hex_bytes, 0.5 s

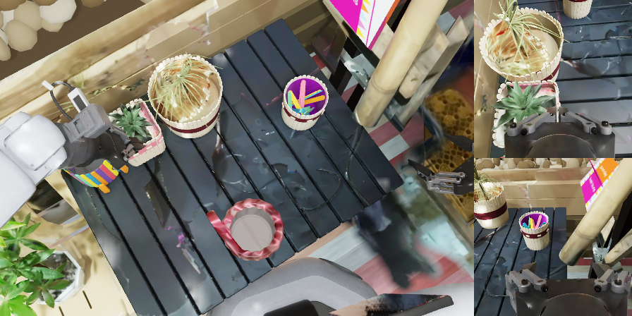R 363 835 259, -47 60 65, 82 3 57, 90. L -194 908 287, 39 88 28, 51 4 -86, 4. Camera 1036, 0 96 28, 100 0 0

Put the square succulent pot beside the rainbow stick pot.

8008008008008008000007B07B88AC800800800FFF
